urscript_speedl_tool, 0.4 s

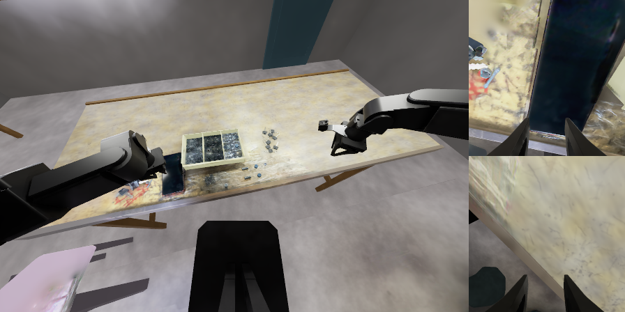R 367 402 260, -1 100 -1, 41 1 91, 31. L -261 428 181, 1 100 1, 88 -1 47, 31. Base. Camera 497, 0 86 51, 100 0 0

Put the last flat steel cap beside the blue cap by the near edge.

speedl(in_tool([-0.001, 0.001, 0.001, -0.01, -0.01, -0.01]), a=5) # right
rq_move(173) # right
speedl(in_tool([0.038, -0.128, 0.009, 0.02, 0.00, -0.34]), a=5) # left
rq_move(174) # left
set_base([0.000, 0.000, 0.000])
